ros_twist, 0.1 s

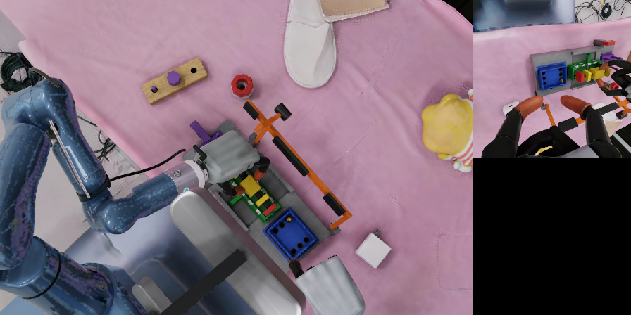R 291 -108 198, 17 36 -92, 8 92 37, 25, tips 28 104 114, 23 124 138, 4 69 73, -14 77 68, -33 79 67. L 337 82 100, -1 -48 -88, 100 -2 0, 27, tips -18 95 117, -2 119 148, 7 71 81, 25 77 72, 45 80 77. Camera 223 -9 1374, 10 11 -99, 74 -67 0

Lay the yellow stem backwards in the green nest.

right_twist: {linear: {x: 0.000, y: 0.000, z: 0.000}, angular: {x: 0.00, y: 0.00, z: 0.00}}
right_gripper: {position: 0.030}
right_thumb: {thumb_x: 0.000, thumb_y: 0.000, thumb_z: 0.000}
right_index: {index_x: 0.000, index_y: 0.000, index_z: 0.000}
right_middle: {middle_x: 0.000, middle_y: 0.000, middle_z: 0.000}
right_ring: {ring_x: 0.000, ring_y: 0.000, ring_z: 0.000}
right_little: {little_x: 0.000, little_y: 0.000, little_z: 0.000}
left_twist: {linear: {x: 0.007, y: 0.009, z: -0.031}, angular: {x: 0.02, y: -0.02, z: 0.02}}
left_gripper: {position: 0.000}
left_thumb: {thumb_x: 0.000, thumb_y: 0.000, thumb_z: 0.000}
left_index: {index_x: 0.000, index_y: 0.000, index_z: 0.000}
left_middle: {middle_x: 0.000, middle_y: 0.000, middle_z: 0.000}
left_ring: {ring_x: 0.000, ring_y: 0.000, ring_z: 0.000}
left_little: {little_x: 0.000, little_y: 0.000, little_z: 0.000}
